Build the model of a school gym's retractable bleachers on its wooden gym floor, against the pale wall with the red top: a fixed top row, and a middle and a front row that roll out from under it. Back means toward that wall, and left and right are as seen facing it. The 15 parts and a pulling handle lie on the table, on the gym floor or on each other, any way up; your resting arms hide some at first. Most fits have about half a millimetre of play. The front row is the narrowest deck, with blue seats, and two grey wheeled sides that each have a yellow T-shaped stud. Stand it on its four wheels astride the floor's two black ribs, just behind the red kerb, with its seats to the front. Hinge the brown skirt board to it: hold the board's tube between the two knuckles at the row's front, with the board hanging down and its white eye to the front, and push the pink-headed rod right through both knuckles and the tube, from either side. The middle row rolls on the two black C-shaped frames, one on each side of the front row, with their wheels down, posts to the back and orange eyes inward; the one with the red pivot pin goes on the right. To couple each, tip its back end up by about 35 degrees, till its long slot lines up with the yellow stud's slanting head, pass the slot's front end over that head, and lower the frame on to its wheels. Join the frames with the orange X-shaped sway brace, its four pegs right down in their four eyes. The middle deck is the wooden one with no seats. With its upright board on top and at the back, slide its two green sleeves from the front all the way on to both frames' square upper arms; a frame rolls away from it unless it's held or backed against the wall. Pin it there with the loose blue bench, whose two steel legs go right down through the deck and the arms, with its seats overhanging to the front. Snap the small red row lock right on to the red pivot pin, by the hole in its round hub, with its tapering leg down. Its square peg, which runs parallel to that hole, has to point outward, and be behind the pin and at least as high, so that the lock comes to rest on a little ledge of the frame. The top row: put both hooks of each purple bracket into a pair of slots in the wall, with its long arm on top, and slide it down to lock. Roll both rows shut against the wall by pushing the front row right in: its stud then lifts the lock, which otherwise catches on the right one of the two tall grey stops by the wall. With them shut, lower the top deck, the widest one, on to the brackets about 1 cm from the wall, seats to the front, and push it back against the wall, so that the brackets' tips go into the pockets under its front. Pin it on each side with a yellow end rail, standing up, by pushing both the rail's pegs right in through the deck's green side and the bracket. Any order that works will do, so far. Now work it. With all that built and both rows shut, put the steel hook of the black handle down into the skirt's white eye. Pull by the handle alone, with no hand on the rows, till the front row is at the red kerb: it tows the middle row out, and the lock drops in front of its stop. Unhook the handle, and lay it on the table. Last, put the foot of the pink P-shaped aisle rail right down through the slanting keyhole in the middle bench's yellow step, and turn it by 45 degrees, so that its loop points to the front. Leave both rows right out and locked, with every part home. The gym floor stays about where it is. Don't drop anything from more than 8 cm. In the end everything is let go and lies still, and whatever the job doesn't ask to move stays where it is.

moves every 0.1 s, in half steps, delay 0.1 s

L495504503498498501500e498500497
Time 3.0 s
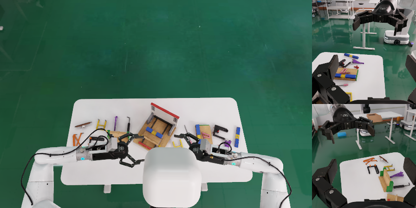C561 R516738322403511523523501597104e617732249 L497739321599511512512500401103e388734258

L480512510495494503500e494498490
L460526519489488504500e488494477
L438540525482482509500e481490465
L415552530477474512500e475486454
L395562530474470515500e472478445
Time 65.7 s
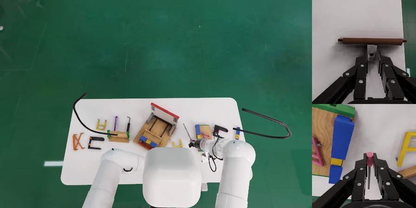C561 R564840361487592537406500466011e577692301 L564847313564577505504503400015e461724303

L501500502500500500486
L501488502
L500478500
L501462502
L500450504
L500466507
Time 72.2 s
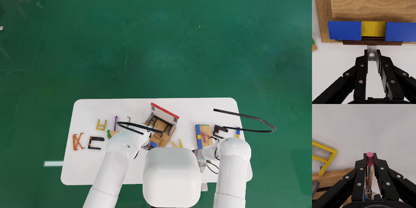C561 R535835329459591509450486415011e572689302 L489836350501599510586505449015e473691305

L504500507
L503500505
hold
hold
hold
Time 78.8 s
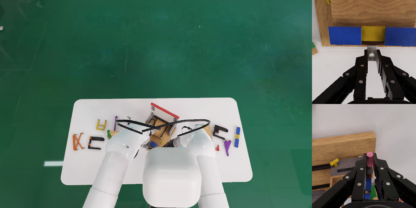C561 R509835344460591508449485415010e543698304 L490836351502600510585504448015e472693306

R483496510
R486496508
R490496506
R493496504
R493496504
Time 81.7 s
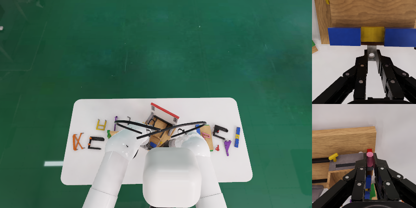C561 R506835345464592514449493414011e538693303 L489836350501600510585504448015e472691306

hold
R499500498500500500515 L500498500501502502514
R499500498500500500515 L500498500501502502514
R501500497500500500512 L501498502500500500512
R509504492 L498496508
R513494495 L498486504
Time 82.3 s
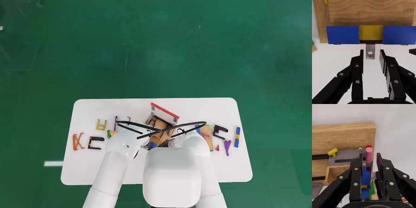C561 R505835345463592514449493414024e538691302 L489835350501600510585504448028e473690305

R514484496 L499476498
R516472495 L501460502
R518464491 L501448502
R536460502501514502500 L482450506501494495500
R552458513504528502500 L464454510502486487500e425448507
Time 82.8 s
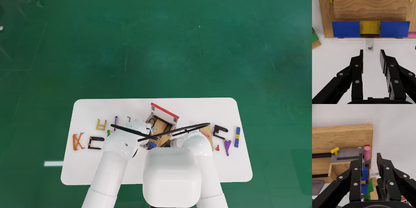C561 R510827344464592516445493417024e542685302 L487826348504600509586501450028e467681305

R571470521502532503500e568456501 L447454513503482486500e407448509
R575478525500530504500e574474503 L442452516502484487500
R584488527499528503500 L444452515503486489500
R579494523498526504500 L443454513503486489500
R576498522500526504507 L445454509501488490500
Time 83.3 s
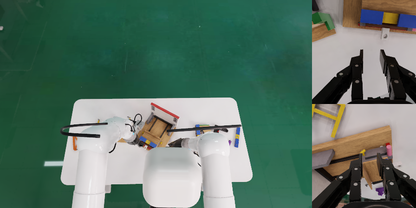C561 R526823349465591524428491431024e553679302 L476816349512599511591494459028e450671305

R578502521500526504507 L444452512501486490500
R579506516499526503509 L444454508501486490500
R579506518501524502506 L446454507501488490500
R551504507499516503500e548502495 L468472505500492493500
R552506506501516502505e551504493 L467472508500492493500
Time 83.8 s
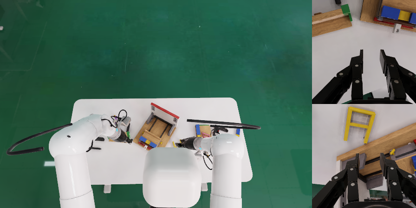C561 R542823354468590531417489446035e565680302 L463806350518598512594487468028e433665300

R563504516504520502500 L457462507500490493500
R579508516501526502506 L443454513502486492500
R576510515501526502505 L443454511501488490500
R576510518504526502507 L442456509501488490500
R576510515504526502505e560512483 L444456508503486489500
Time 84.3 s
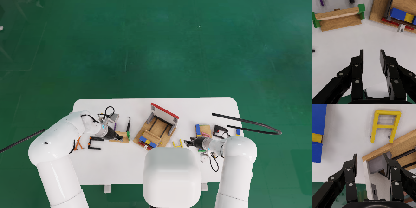C561 R558824360473587540408489462044e576681299 L452797351524596514595480475028e420662295

R577510512503526501500 L446454507503486489500
R583510514504528500500 L444454508501488490500
R578512514505528501500 L447454508501488490500
R574516507504528502500 L446456507500486488500
R577518508504528500500 L448456506500486488500e450516471
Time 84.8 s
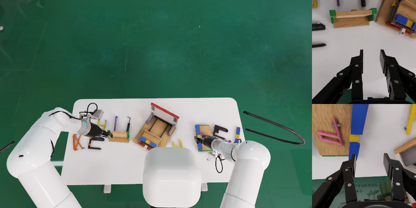C561 R576826365483585550402490483047e586685296 L438786352531594517595472485028e408662288

R574516511504528500500 L447456508502484487500
R571518509504528502500e519524493 L456466505502486487500
R572518511504526502500 L466476502500486488500
R575520509504526502500 L485488502500492493500
R570522507501524502500 L493498500
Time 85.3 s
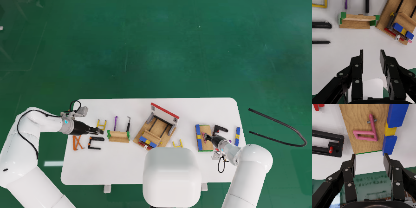C561 R594828370495582557401489506047e590690295 L429778354537590522593463495028e400665283

R543518502501516502500
R533516501501514502500
R533518504501514502500
R531518505500514500500
R525518499498512501500
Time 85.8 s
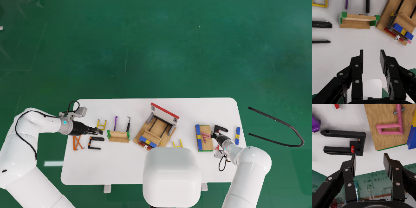C561 R604831373502581559403487521047e591695295 L429778353537590522593463495028e399666282

R515514498498508501500
R512514500500506500500
R510516501500508500500
R505516501500506500500
R504514502500506500500
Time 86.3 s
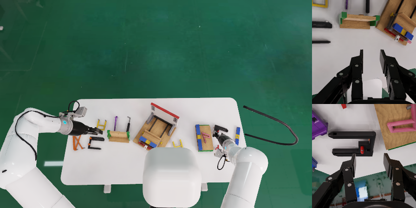C561 R607834375505580559405486527047e589699295 L429778353537590522593463495028e399666282

R507516503500506500500
R503512501
R501510495
R500506493
R499504494
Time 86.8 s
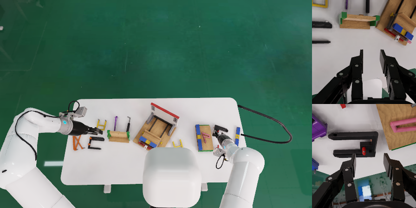C561 R608835376507580560406486530047e588701296 L429778353537590522593463495028e399666282

R500504496
R500504496
R500502496
hold
hold
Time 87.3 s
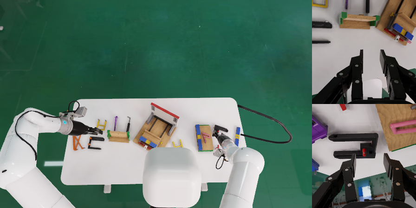C561 R608836375507580559406486530047e588702296 L429778353537590522593463495028e399666282

hold
hold
R505520516
R507540531
R512546521
R518544503
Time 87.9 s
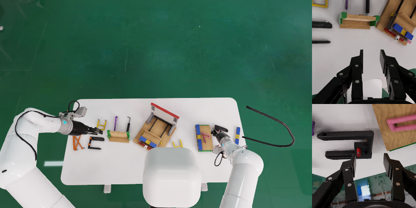C561 R607840381506580560406485529047e589707294 L429778353537590522593463495028e399666282

R516532500
R514524501
R511520498
R510516501
R509510499
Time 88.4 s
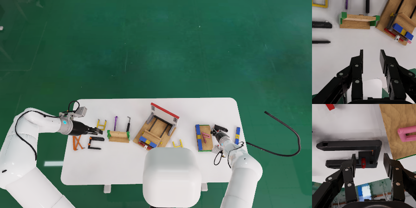C561 R609845383507580560406485530047e591715292 L429778353537590522593463495028e399666282

R505508497
R502504499500500500460
R500502500500500500460
R500500500500500500466
R500500500500500500468
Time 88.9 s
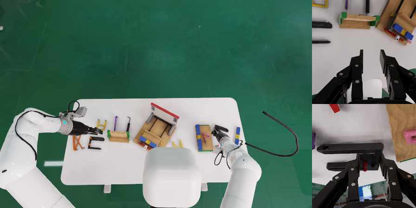C561 R609846383507580560406486530033e591716291 L429778353537590522593463495028e399666282

R500500500500500500468
R500500500500500500468
R498490501
R497478502
R500458504
R506444506
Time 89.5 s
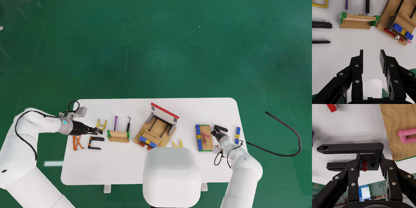C561 R607843382506581559405486529033e591713292 L429778353537590522593463495028e399666282

R510458506
R506478510
R496494505e510500494
R497498502e514502492
R507502496
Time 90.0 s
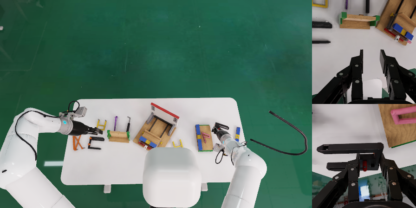C561 R607837384506580560405485529033e592707293 L429778353537590522593463495028e399666282

R512504493
hold
hold
hold
hold
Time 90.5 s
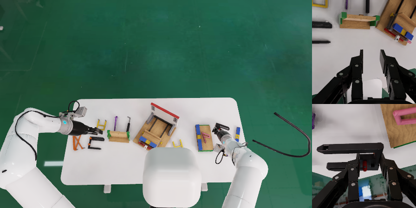C561 R609838383507580560406486530033e593707292 L429778353537590522593463495028e399666282

hold
hold
hold
R497484499500496500490
R493468497503492501490
R484448493505486504490
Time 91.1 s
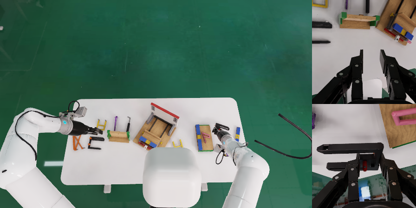C561 R608836382505580560405486527033e596704291 L429778353537590522593463495028e399666282

R471438490506484506490
R464436487507484508490e538446475
R458442483505484509490
R453452479504482507490
R449458477504482507490
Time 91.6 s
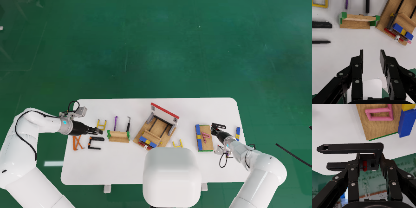C561 R597824377490578562403480511033e603694286 L429778353537590522593463495028e399666282

R442468477504480507490
R440476478503478505490
R434482479501478502490
R429484479500476500490
R454490490500486500490
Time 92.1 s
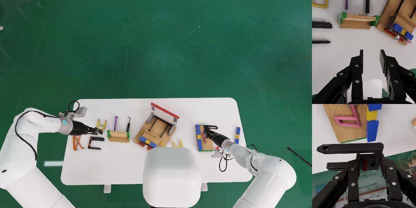C561 R581818371476577560403476492033e606689283 L429778353537590522593463495028e399666282

R452492489502484499490
R437492480502478499490
R423492476502472499490
R426492477501472497490
R425494475501470497490
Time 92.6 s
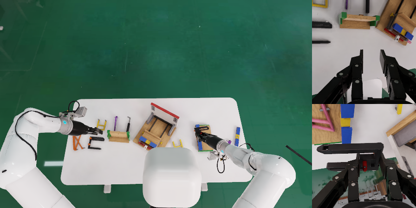C561 R568817366467577555406479474033e604687285 L429778353537590522593463495028e399666282

R423492476501470497490
R426494474502470496490e484492512
R424494473502470496490e484494512
R427496471501470497490
R425496472501470497490
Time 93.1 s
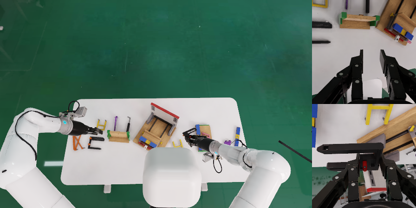C561 R550816359456577546415482450033e599685289 L429778353537590522593463495028e399666282

R425496472501470495490
R424498471501470495490
R425500468502470496490e474498515
R427500467502470496490e476500514
R428502466502470496490
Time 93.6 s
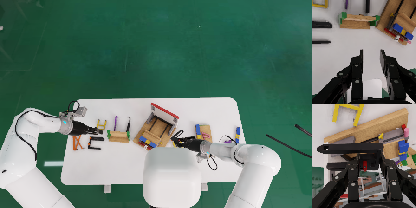C561 R533816352449578536430486430033e592684293 L429778353537590522593463495028e399666282

R428502466502470496490
R426502465503472498490
R426502465503472498490
R429506459501472497490
R428506461501472497490
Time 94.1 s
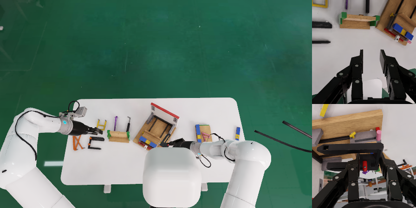C561 R516816344444579525448490415033e583684297 L429778353537590522593463495028e399666282

R431506462501474497490
R430506460502474499490
R429508459502474499490
R430510460502476499490
R429510459502476499490
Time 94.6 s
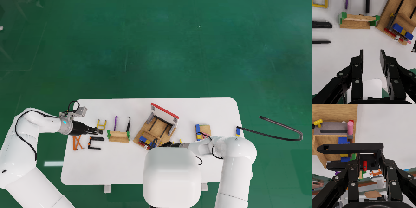C561 R500818336441580514467492406033e573685301 L429778353537590522593463495028e399666282

R430510458502478499490
R430512458503478501490e466516509
R434516456501480502490e466518509
R436520459500484500490
R434518460500486500490
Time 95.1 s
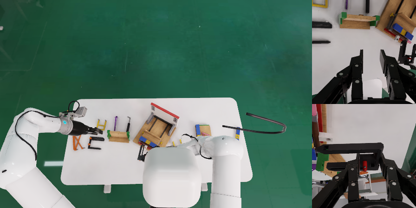C561 R482821327439579506483494402033e562690303 L429778353537590522593463495028e399666282

R429520463498490501490
R432526468497494502490
R431532471495500503490e470544501
R434538472495504503490e475550501
R445546470494506501490
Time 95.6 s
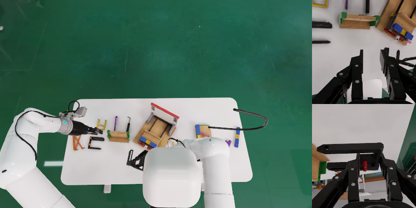C561 R467827322438578504484492402033e554696304 L429778353537590522593463495028e399666282

R454548469491508501490
R467534476493504500490
R476530479495504499490
R482530485496504498490
R484530484496504498490
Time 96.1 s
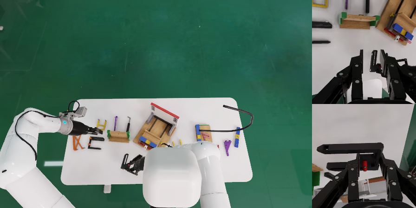C561 R460837319439579504478487403033e549706303 L429778353537590522593463495028e399666282

R486524485497504499490
R487518487
R494512490497502499490
R498512497
R497514495499502498490
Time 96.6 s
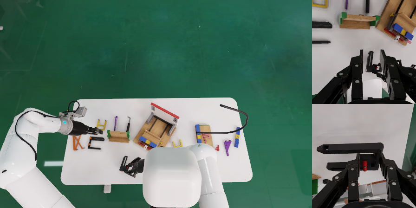C561 R458840318439579504476487404033e547709303 L429778353537590522593463495028e399666282

R496516493498504497490
R495516491
R494510490
R496506493
R497502495
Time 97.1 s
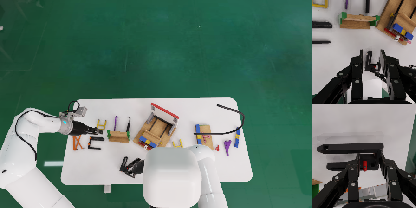C561 R458843317440580505473486405033e546711302 L429778353537590522593463495028e399666282

R498500497
R498500497
R497500495
R498500497
hold
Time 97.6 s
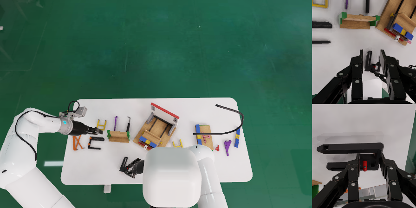C561 R458843317440580505474486405033e546712302 L429778353537590522593463495028e399666282

hold
R501504497
R500506496
R501508497
R503508501
R504510502
R504510502
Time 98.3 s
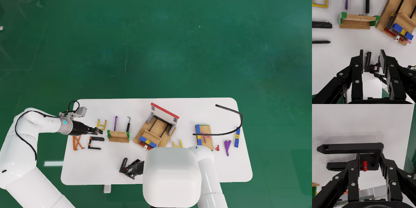C561 R458845316440580505474486405033e546713302 L429778353537590522593463495028e399666282

R503506501
hold
R502500503
R502500503
R502502503
R502500503
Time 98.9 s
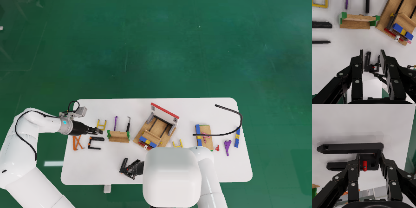C561 R458846316440580505474486405033e546714302 L429778353537590522593463495028e399666282

hold
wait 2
R502500499497500499515
R502500499497500499515
R499498503502500499513
R498496501e507500500
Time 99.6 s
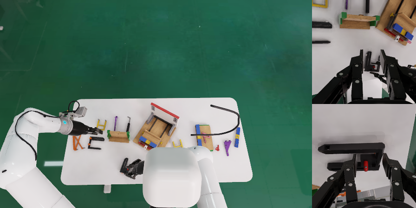C561 R458845316441580504474486404046e546712302 L429778353537590522593463495028e399666282

R514490501
R522478501
R531464505
R539454507
R534458510502502503500
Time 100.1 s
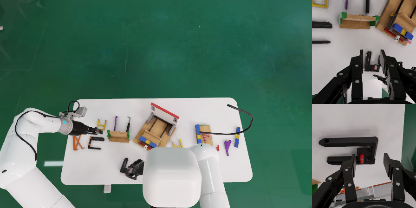C561 R462839314441580504474485405047e552709303 L429778353537590522593463495028e399666282

R525464515503502505500
R519484512
R510496508
hold
hold
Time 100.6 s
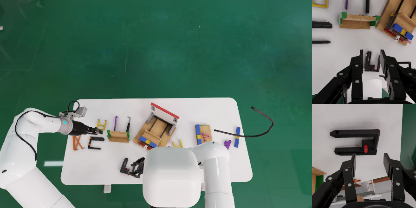C561 R465834316439579505474486405047e558707303 L429778353537590522593463495028e399666282

hold
R485520498
R468542498498502501500
R465544488
R471536482
R478524487
R483518491
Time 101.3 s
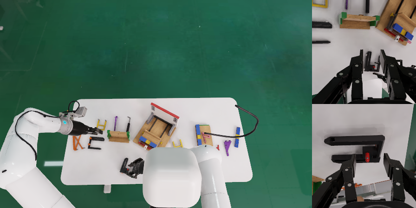C561 R460843316438579506473486405047e553713302 L429778353537590522593463495028e399666282

R487514494
R488512496
R490508494
R492504495
R495502496500500500460
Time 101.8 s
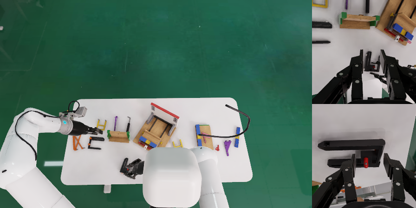C561 R458845316438579506473486405047e550715302 L429778353537590522593463495028e399666282

R498502497500500500460
R498500497500500500466
R501500497500500500468
R502500499500500500468
R500500500500500500468
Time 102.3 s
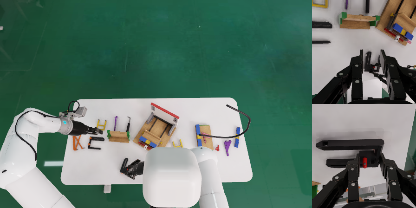C561 R457845316438579506473486405033e550715302 L429778353537590522593463495028e399666282

R501490502
R501478502
R501460506
R500448507
R501464509
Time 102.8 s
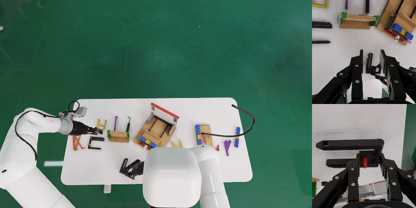C561 R457838315438579505473485405033e551711303 L429778353537590522593463495028e399666282

R502486511
R501498506
hold
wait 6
R503486501504494502490
R503472501509486504490
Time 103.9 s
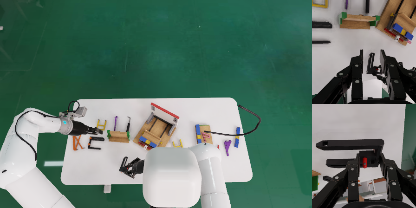C561 R457836316438578505475487404033e553707303 L429778353537590522593463495028e399666282

R510456506515476505490
R515446510520470507490
R522444513524468505490
R528446511523470503490
R525444511523468503490
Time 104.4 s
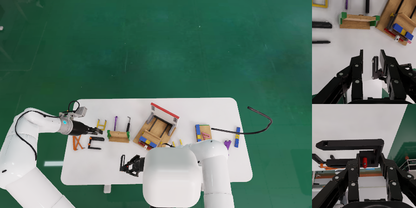C561 R461822316433575501505505400033e557698304 L429778353537590522593463495028e399666282

R522440510523468503490
R517436509523468503490
R516436507523468503490
R516448507523468500490
R516460511525470499490
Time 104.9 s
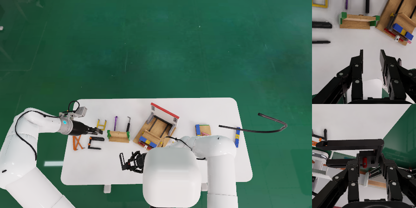C561 R464809316432574496531523408033e560687304 L429778353537590522593463495028e399666282

R518472515526472496490
R519480517527472495490
R520490518529472494490
R517494518528474493490
R516496523528474493490
